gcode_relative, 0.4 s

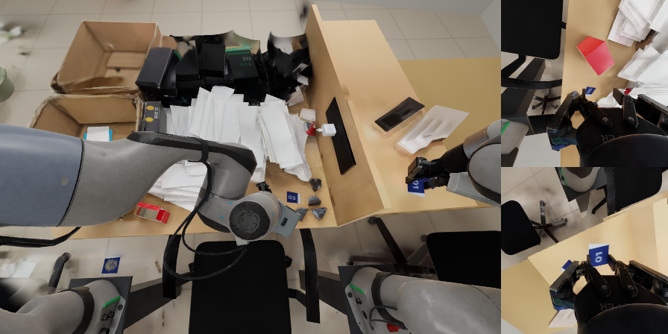R 289 -509 274, -1 1 -100, 36 93 0, 45. L 285 -123 116, 31 -25 -92, 93 26 24, 67. Camera 124 -26 793, 40 -4 -92, -4 -100 3

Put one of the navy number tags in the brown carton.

T1 G91 G1 X0.0 Y0.0 Z0.0 A0.0 B0.0 C0.0 S5.4
T2 G91 G1 X17.5 Y-41.0 Z-21.1 A8.0 B5.4 C-8.6 S67.1
